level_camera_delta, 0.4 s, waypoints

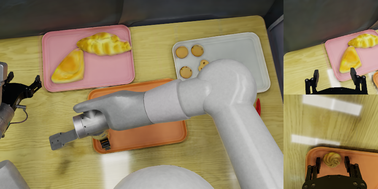R -120 1122 162, 0 100 1, -33 -1 95, 54. L -335 957 301, 12 58 81, 99 -1 -14, 71. Camera 1140, 0 97 26, 100 0 0

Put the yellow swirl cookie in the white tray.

R500501499500500500496
